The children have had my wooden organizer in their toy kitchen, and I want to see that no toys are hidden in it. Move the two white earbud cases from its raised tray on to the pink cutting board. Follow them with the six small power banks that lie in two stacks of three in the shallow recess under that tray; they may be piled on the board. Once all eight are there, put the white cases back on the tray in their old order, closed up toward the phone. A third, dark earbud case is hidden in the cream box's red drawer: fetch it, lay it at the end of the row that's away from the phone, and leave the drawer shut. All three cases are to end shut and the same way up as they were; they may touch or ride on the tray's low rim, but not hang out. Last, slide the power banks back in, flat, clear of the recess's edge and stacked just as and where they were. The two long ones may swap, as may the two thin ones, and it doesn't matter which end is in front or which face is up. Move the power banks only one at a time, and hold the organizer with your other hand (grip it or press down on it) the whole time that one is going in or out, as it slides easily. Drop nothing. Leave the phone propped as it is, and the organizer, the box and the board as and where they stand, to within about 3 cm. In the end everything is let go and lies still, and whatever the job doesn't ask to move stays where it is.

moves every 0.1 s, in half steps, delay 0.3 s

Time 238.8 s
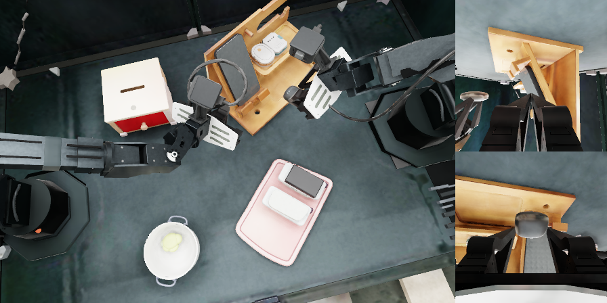C572 R532642328452583529444496417041 L497643323547548574415504552000

R503500571502522499490 L546522466501526502500
R506500572503512497490 L537522474500518500500
R505498576 L532524481498512500500
R508498583 L531526483498510500500
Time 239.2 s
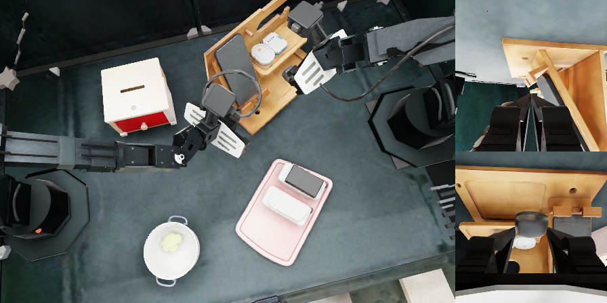C572 R532641341458583536431496428041 L504648321556548568423500564000

R511498585 L529524485499508498500
R512498583 L528524487499506498500
R510498581 L528524488499506498500
R507500553 L522512485
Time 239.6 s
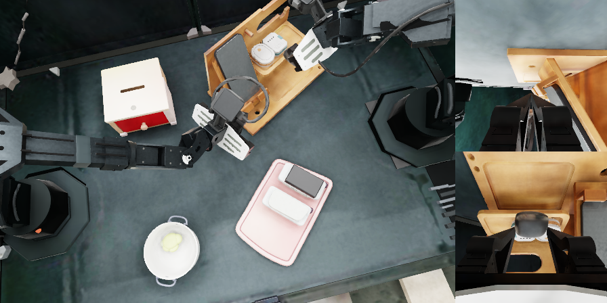C572 R534640354460583538429498430041 L507652321559548565426499567000

R499508545 L516512486
R493512542 L514514485
R494514546 L514516485
R498514541 L512514486498502500500
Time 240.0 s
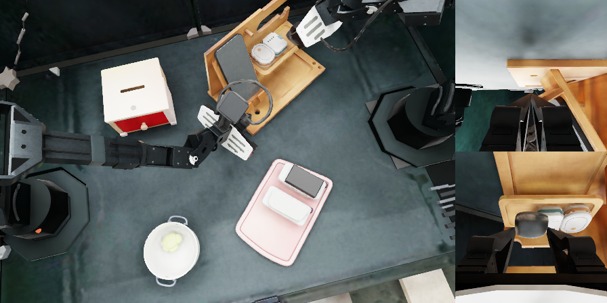C572 R535640366460583539429498430041 L509657322559548565427498568000

R495512534 L511510488
R495506521 L509504488
R496510516 L507500487
R495512511 L507498487
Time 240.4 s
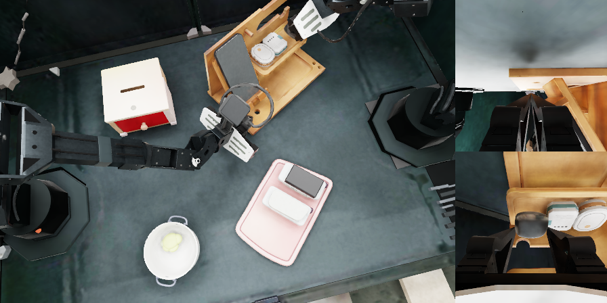C572 R535642372460583538428498430041 L510660322560548564427498569000

R495514511 L507498487
R496516509 L507498487
R497516512 L507498487
R498518510 L507500487
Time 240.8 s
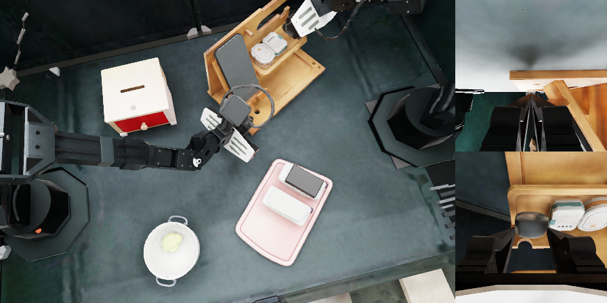C572 R534643374460583538428497430041 L510660322560548564428498569000

R500516508 L507500487
R500510506 L507498487
R503508505 L505500489
R503508503 L504498491
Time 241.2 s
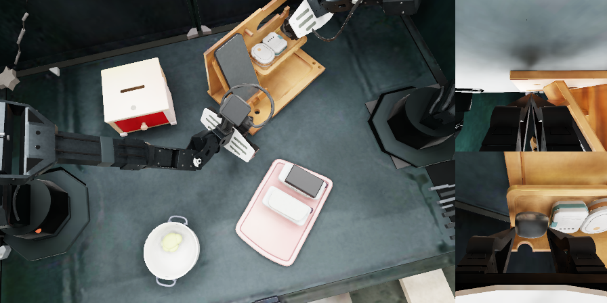C572 R533645375459583538429497430041 L510660322560548564427499568000

R503508503 L504498493
R503508503 L503498497
R503506503
hold
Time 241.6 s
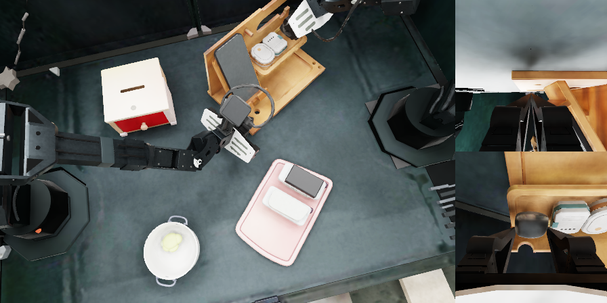C572 R533645376459583539429498430041 L511660322560548564427499568000

hold
hold
hold
R500506500502500500490
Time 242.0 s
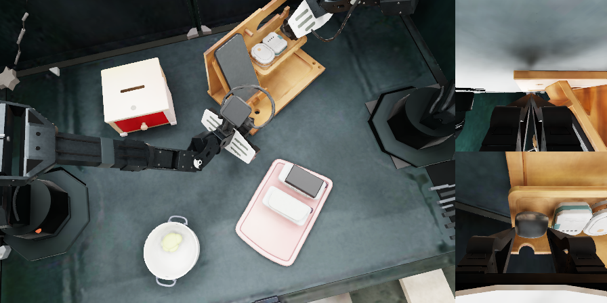C572 R533646376460583539428498430041 L511660321560548564427500569000

R500510500
R500512498
R500514498
R500514498
R500512498
R501510496
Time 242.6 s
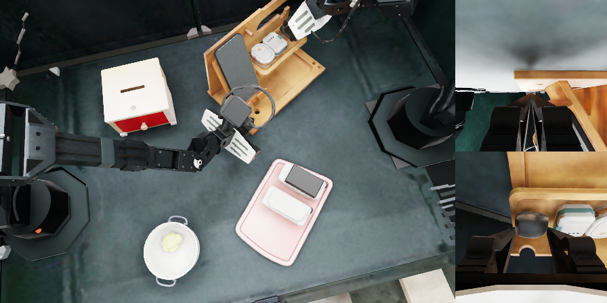C572 R533647377460583540429499430041 L511660321560548564427500569000

R501510496
R501512496
R503516497
R500500500500500500490
